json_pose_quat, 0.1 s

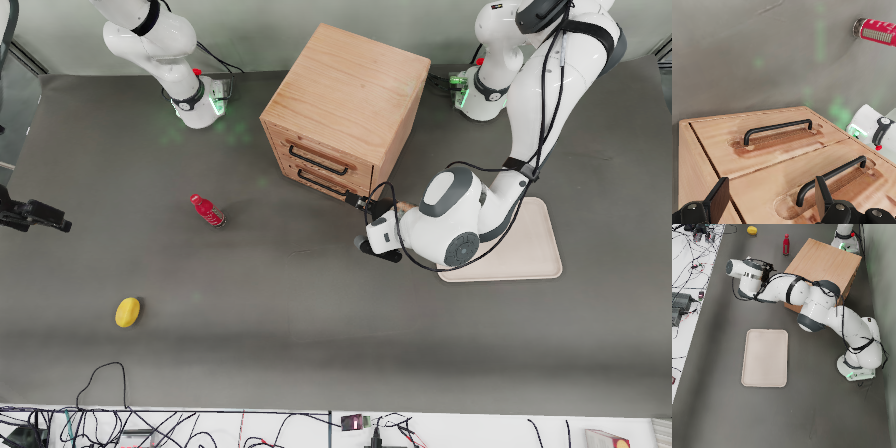R 486 -453 249, -56 -48 -68, -8 -78 62, 74. Camera 834 -478 1046, -34 -4 -94, -1 100 -4
{"arm": {"position": [0.486, -0.453, 0.249], "rotation": [0.301, 0.907, -0.133, -0.263], "gripper": 0.074}}

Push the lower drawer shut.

{"arm": {"position": [0.487, -0.455, 0.247], "gripper": 0.088}}
